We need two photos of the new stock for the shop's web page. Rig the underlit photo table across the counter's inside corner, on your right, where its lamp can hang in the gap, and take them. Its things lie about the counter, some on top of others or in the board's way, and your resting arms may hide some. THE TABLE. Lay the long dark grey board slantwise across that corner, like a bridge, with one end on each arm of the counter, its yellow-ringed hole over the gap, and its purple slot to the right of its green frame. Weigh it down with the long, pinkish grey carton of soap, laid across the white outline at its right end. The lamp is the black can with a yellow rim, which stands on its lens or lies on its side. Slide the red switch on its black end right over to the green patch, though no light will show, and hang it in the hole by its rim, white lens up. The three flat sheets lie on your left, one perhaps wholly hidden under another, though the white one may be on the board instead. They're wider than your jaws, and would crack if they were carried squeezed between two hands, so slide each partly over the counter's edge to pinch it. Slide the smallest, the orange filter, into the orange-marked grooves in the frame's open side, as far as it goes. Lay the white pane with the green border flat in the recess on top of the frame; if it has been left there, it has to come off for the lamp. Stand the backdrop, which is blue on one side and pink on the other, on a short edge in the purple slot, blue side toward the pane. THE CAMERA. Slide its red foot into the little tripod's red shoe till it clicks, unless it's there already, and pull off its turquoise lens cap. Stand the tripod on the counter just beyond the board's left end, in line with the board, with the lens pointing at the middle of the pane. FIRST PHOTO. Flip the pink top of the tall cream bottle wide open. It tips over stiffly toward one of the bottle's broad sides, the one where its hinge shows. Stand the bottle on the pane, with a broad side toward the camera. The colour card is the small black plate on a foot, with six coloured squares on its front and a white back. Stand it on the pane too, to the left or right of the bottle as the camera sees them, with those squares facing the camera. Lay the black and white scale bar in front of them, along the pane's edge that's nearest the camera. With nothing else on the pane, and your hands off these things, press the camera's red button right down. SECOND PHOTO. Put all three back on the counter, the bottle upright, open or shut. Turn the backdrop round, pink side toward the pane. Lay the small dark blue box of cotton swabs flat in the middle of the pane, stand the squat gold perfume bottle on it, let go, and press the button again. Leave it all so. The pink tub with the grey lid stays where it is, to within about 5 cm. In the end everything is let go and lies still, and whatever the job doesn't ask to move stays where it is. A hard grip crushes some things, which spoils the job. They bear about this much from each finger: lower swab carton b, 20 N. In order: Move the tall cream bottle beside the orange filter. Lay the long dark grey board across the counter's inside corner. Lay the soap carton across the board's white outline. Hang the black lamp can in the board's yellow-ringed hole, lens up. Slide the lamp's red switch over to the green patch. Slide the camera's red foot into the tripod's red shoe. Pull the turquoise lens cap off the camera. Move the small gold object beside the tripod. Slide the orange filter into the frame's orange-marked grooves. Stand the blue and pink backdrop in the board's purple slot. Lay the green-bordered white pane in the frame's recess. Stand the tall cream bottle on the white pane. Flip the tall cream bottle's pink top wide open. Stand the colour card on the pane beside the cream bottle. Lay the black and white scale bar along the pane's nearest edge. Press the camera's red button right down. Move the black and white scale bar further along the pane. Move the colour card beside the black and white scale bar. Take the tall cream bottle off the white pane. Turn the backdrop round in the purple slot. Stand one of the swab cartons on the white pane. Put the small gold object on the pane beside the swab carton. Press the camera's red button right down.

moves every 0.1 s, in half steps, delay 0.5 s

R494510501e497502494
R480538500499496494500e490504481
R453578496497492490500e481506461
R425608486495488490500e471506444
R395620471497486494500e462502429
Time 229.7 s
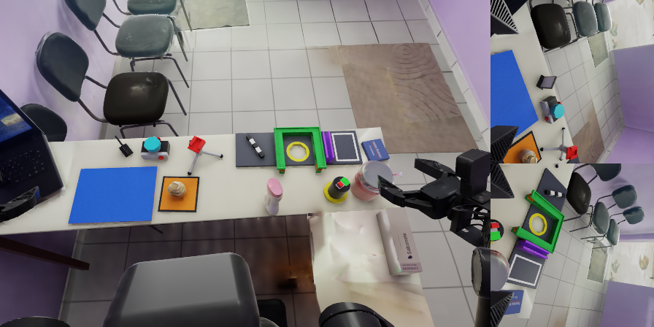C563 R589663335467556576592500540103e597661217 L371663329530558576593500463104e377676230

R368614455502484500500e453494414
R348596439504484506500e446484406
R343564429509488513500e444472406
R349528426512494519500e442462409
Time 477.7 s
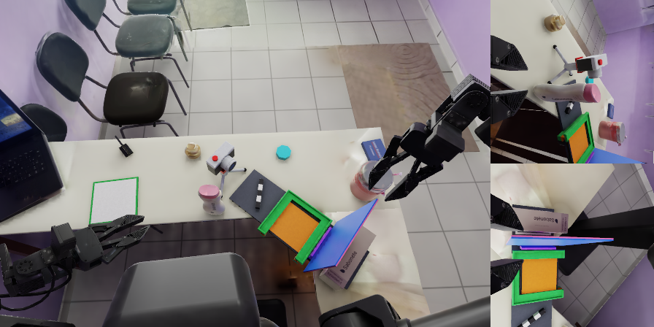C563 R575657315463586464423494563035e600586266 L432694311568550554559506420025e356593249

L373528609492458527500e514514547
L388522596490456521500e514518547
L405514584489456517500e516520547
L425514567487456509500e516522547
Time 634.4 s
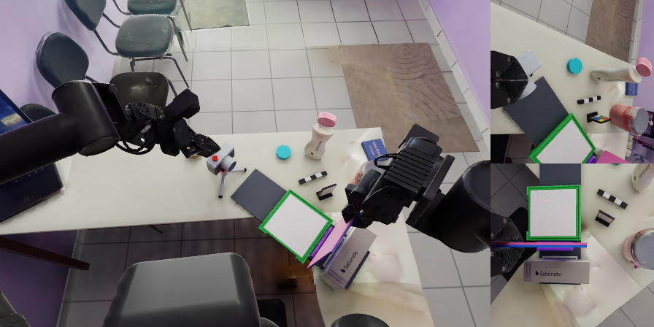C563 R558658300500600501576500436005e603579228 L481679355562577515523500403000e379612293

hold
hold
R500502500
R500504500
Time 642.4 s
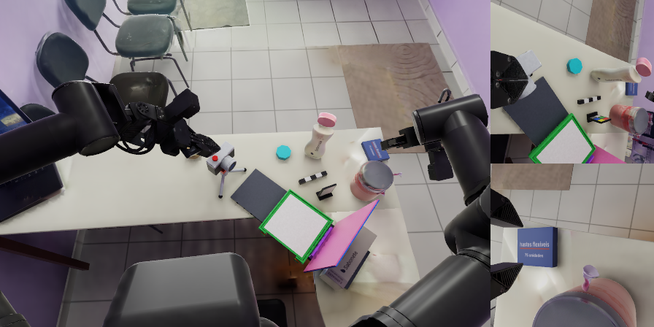C563 R618711376494594534402501481053e596622286 L481679355562577515523500403000e379612293

R503536508
R497546510
R497544508
R500530500
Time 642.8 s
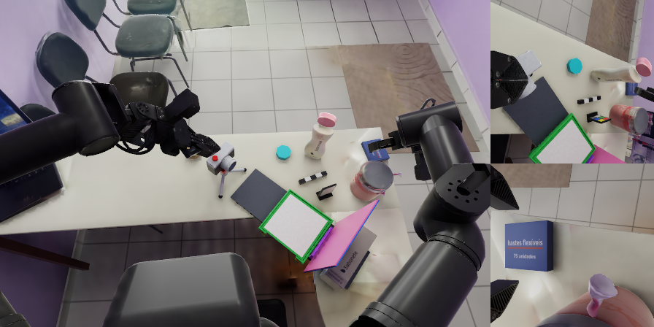C563 R616722380494594533402500481084e587629294 L481679355562577515523500403000e379612293

R504514498498500500495
R504506502498500500495
R500504500498500502494
R502502500496500502494
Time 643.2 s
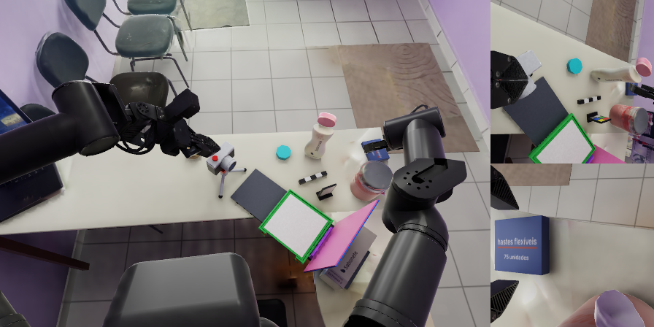C563 R615728383494594534402500481084e576635300 L481679355562577515523500403000e379612293

R502502500496500502494
R502502502496500502494
R502502502496500502494
R502500502496500502494
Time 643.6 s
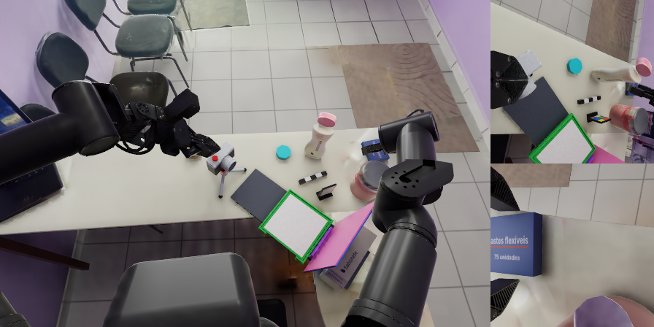C563 R616731383495594534402501481080e573638301 L481679355562577515523500403000e379612293

R502500502496500502494
R502500502496500502494
R502500502496500502494
R502500502496500502495
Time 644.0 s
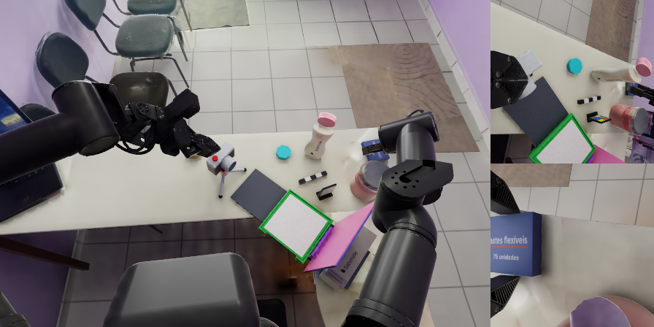C563 R616731383494594534402501481074e573638301 L481679355562577515523500403000e379612293

R502500502496500502495
R502476502496500502507
R502450502
R501460506
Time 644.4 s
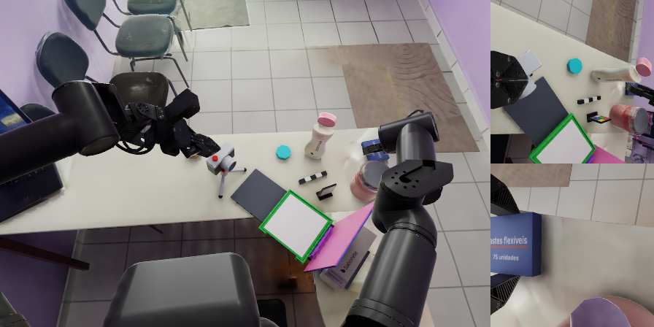C563 R616731383494594534402501481069e573638301 L481679355562577515523500403000e379612293

R501482506
hold
hold
hold
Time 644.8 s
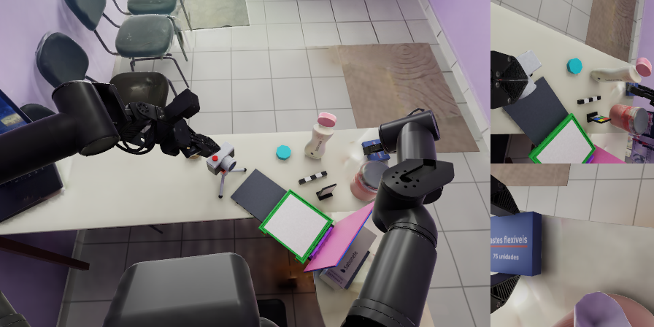C563 R616729382494594533402500481068e573637301 L481679355562577515523500403000e379612293

R500492504500498500500e504496500
R497474516504492498500e508486499
R493450535508482497500e518474496
R490428545510474495500e522464496
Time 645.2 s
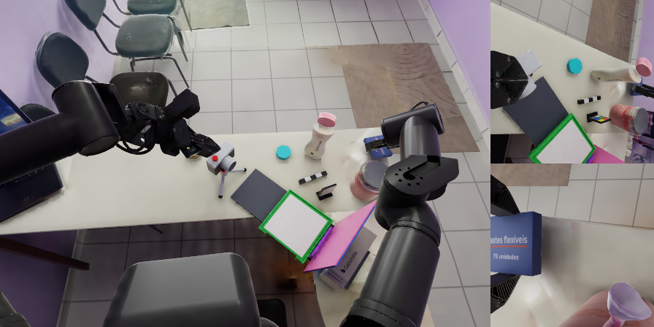C563 R616725383494594533402500481068e574635302 L481679355562577515523500403000e379612293

R490414545509466491500e527454492
R482406544511460493500e537444485
R478404530509456491500e542438476
R479410508505454490500e547436468
R469418489501450492500e549436462
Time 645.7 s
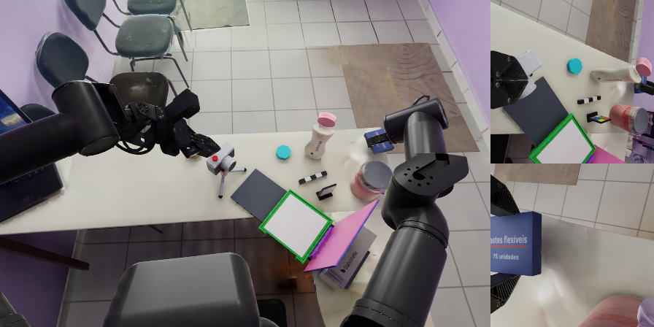C563 R615719387493594535404503472068e577631301 L481679355562577515523500403000e379612293

R461434467497450494500e548440454
R457450445496450496500e550446448
R452466426494450499500e549452442
R448480410490452503500e545460440
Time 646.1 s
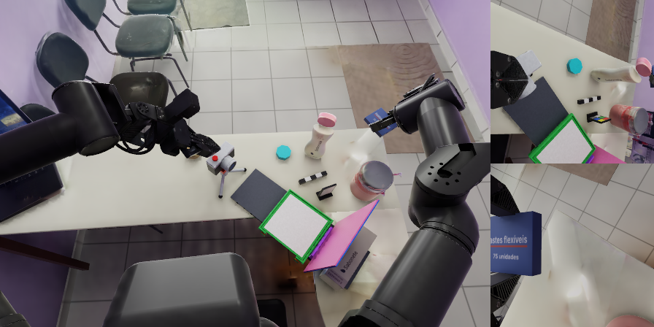C563 R611701394487592537417510446068e584621297 L481679355562577515523500403000e379612293

R441492399489454507500e539470440
R437500395489456507500e537478441
R435504393487458509500e531486445
R435504399489462511500e526494452
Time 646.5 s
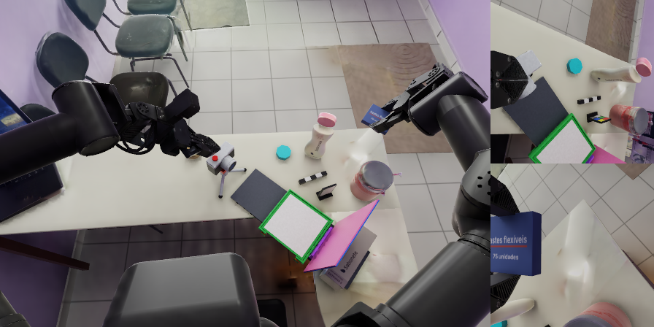C563 R602690386478593528442511419068e593610288 L481679355562577515523500403000e379612293

R442506411491468511500e522498456
R449504424493474511500e517500464
R461502445497480506500e512500475
R477500468498488504500e507502483
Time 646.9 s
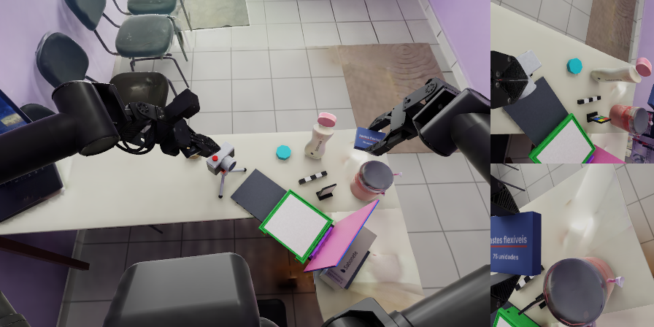C563 R590690364467594510472501404068e601604276 L481679355562577515523500403000e379612293

R489498487498494502500e503502494
R498498496
hold
hold
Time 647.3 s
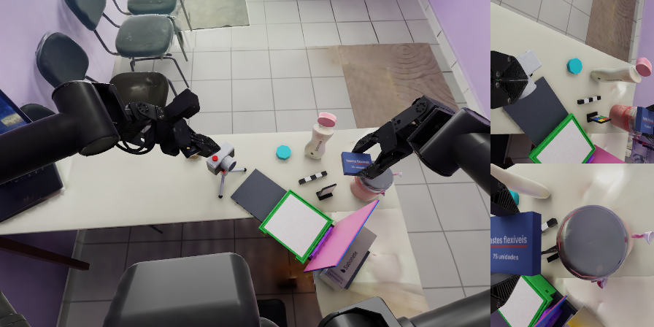C563 R578691347460591496494493400068e606604268 L481679355562577515523500403000e379612293

hold
R484512495504490496500e498498504
R444544481507462487500e488490521
R391576449511426483500e474482544
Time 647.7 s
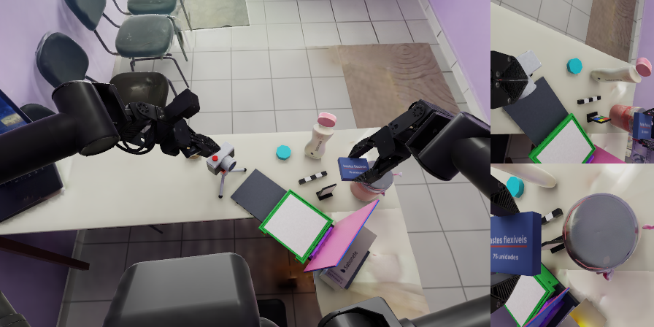C563 R576691344459591494498492400068e606604267 L481679355562577515523500403000e379612293

R352596406509404487500e465478557
R342596361504400496500e461482560
R364576345497412506500e462488551
R415544379493442509500e475494534
R469518444494478503500e489498515
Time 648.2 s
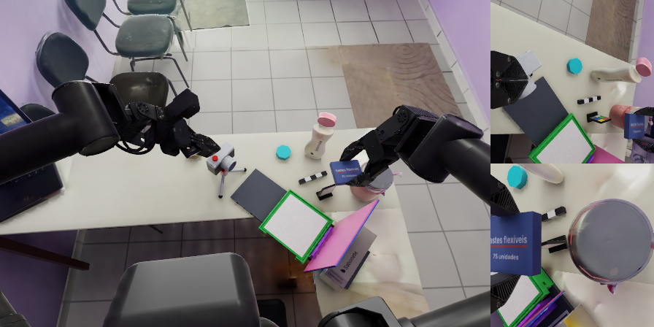C563 R569697342466594492517497401068e605603270 L481679355562577515523500403000e379612293

R495504486
hold
hold
hold
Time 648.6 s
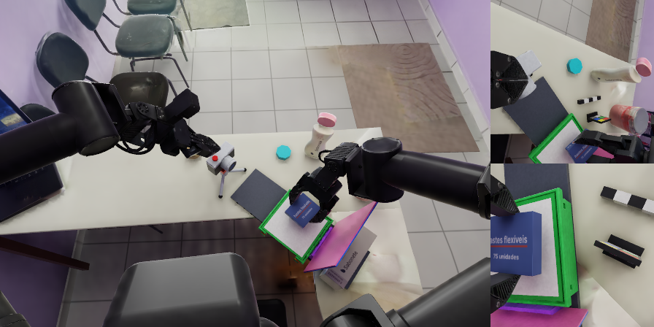C563 R540713318477595477573501431068e598599279 L481679355562577515523500403000e379612293

hold
R500510500
R500520500
R500522502
R500516502
R500514502
R502512502e485490513
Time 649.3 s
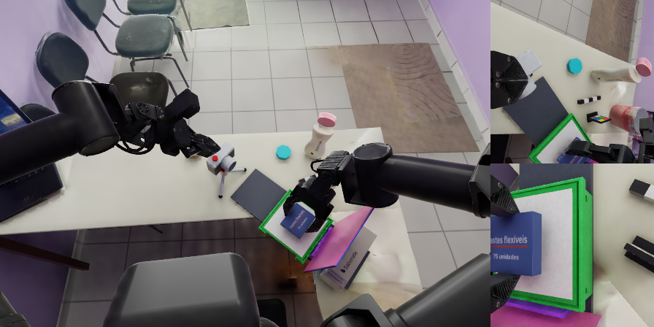C563 R538714314478594474576500435068e597600281 L481679355562577515523500403000e379612293

R502510504e483488515
R504510502
R502510502
R502508500
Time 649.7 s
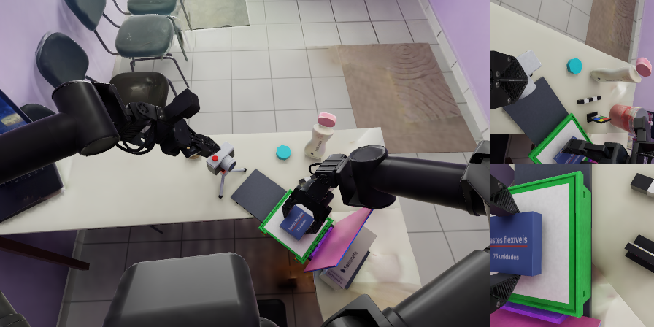C563 R538718313478594474576500436068e596600283 L481679355562577515523500403000e379612293

R502504500
hold
hold
R502502500500500500517
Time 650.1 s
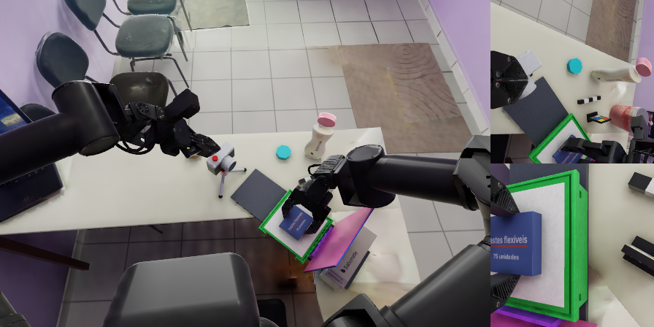C563 R538720314478594475576500435068e594600285 L481679355562577515523500403000e379612293

R502502500500500500517
R500500500500500500513
R500500500500500500506
hold
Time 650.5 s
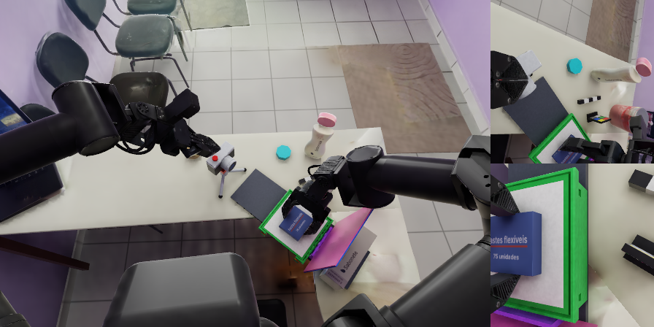C563 R538720314478594474576500435068e594600285 L481679355562577515523500403000e379612293

hold
hold
hold
R507474507
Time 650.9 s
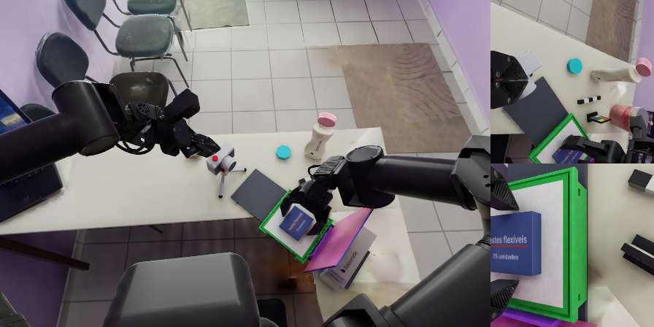C563 R538721314478594474576500435083e594600285 L481679355562577515523500403000e379612293

R511448515
R514434525
R514432525
R509460517
R503486510
hold
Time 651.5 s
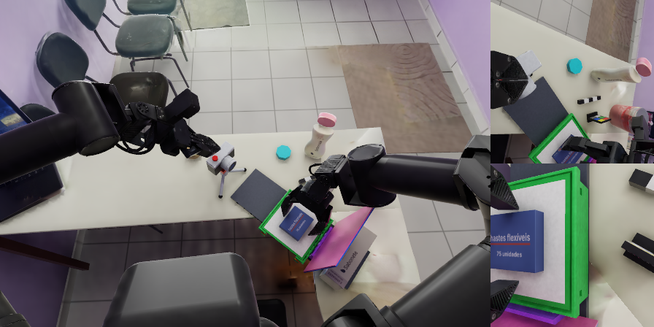C563 R539718314478594473577499436084e594599284 L481679355562577515523500403000e379612293

hold
hold
R504488506e505500494
R520458520e513504483
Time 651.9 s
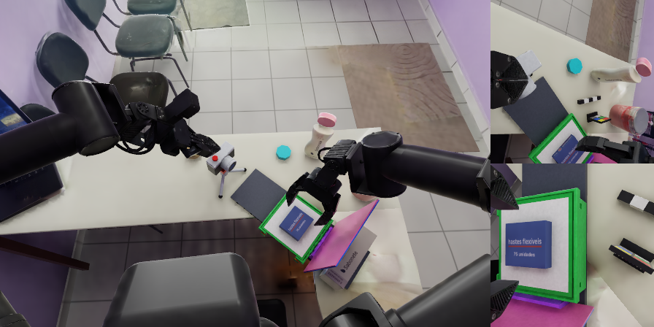C563 R541708318478594474577500436084e596595280 L481679355562577515523500403000e379612293

R538422541500502500500e524508470
R553394554e529512461
R561388551e529514459
R558402539506502503500e525512464
R538436525506500503500e516508477
R515472513e505504492
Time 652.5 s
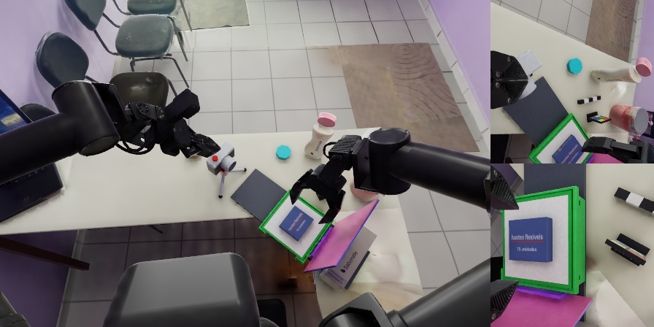C563 R545702319479594472577498436084e598596278 L481679355562577515523500403000e379612293

R501492506
R498496502
R498496502
hold
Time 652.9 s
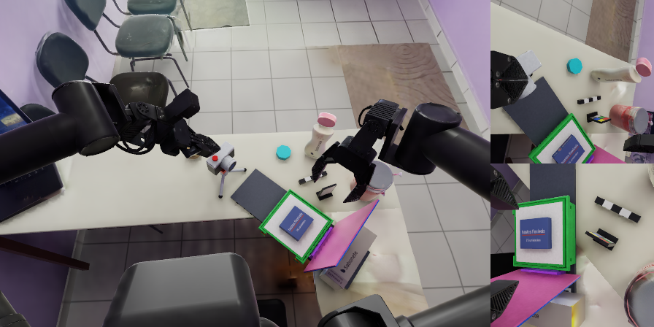C563 R557683326479594473576499436084e603598271 L481679355562577515523500403000e379612293

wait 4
L479504516500496498500e492506495
L427516556500490496500e474518480
L355540591502484496500e455530462
L301564587500480498500e445536448
L294574556496482504500e449534448
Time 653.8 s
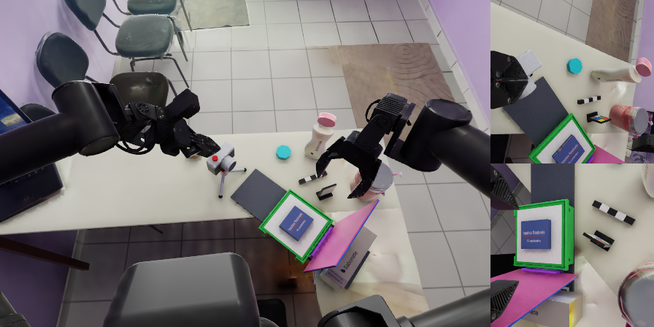C563 R557681327478594474577500436084e604598270 L481679355562577515523500403000e379613293

L350558525495488506500e467524463
L436528505496494502500e487510483
L488508499
hold
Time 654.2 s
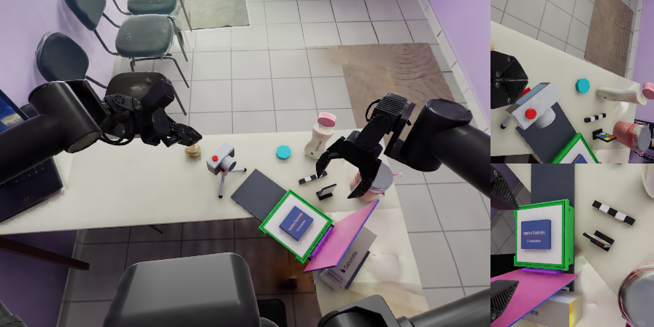C563 R557681327478594474577501436084e604598270 L462682368563575520529501404000e374616289

hold
hold
hold
L504512502500500500540
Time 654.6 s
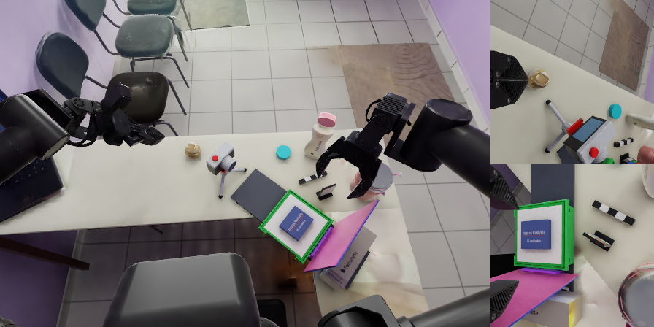C563 R557681327478594474577501436084e604598270 L438691373560577522535500406000e368620283

L508522503500500500540
L510532501500500500540
L512532501500502500540
L512532501498502500539
L512532503498500500527
L512532503500500500514
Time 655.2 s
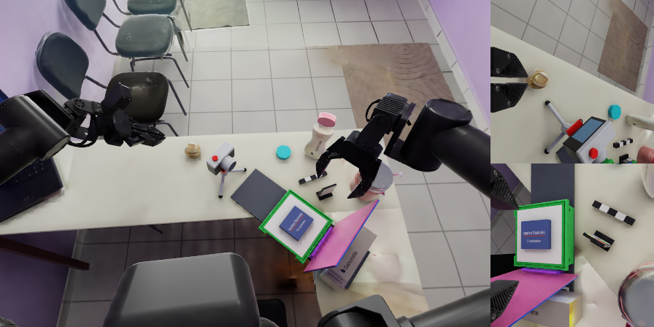C563 R557681327478594474577501436084e604598270 L438692373560577523536500407016e368620283

L510526499500500500505
L508526499
L510526503
L512530503
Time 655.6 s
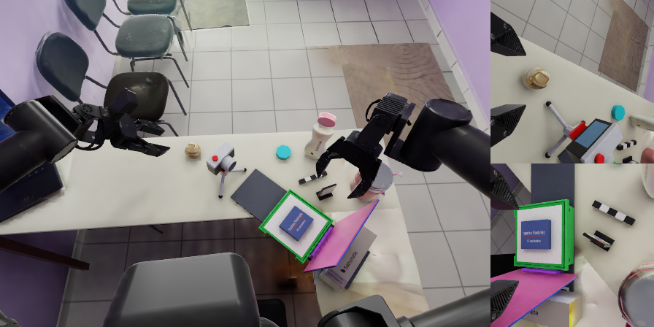C563 R557681327478594474577501436084e604598270 L440698374560577523535500406066e369623284

L514532501
L514532501
L512532501
L512532503
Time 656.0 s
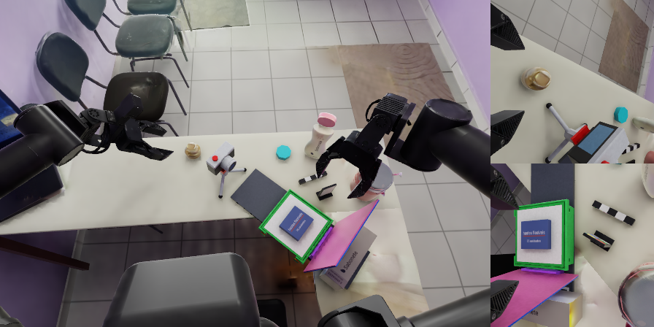C563 R557681327478594474577501436084e604598270 L441703375560576523536500407075e371625286

L510522501
L512520501
L516522505
L520526504
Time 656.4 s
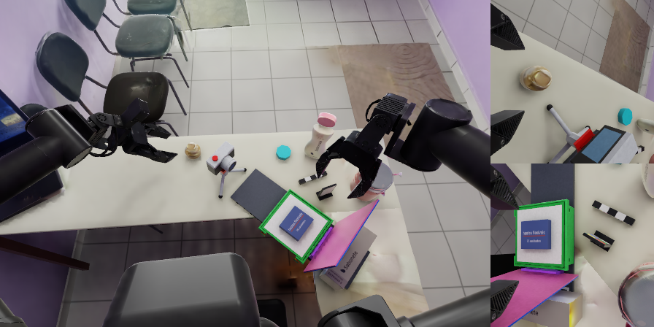C563 R557681327478594474577501436084e604598270 L444708375560576523536500407075e373627287

L520526504
L521526506
L521528506
L514518501
